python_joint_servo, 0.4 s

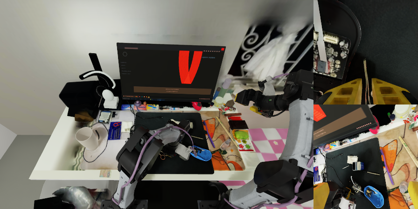R joints -28 95 112 -81 -33 -5, 354 -305 331, 58 32 -75, -11 -88 -46, 90. L joints -41 113 72 -49 -1 74, 266 -3 19, 1 1 -100, -91 42 -1, 11. Camera -52 77 812, 64 0 -77, 0 -100 1
right.servo_j([-0.489, 1.661, 1.959, -1.418, -0.582, -0.082])
right.gripper.move(0.090)
left.servo_j([-0.710, 1.969, 1.255, -0.855, -0.011, 1.295])
left.gripper.move(0.011)

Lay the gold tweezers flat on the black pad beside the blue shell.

right.gripper.move(0.089)
left.servo_j([-0.724, 2.000, 1.255, -0.833, -0.012, 1.281])
left.gripper.move(0.000)
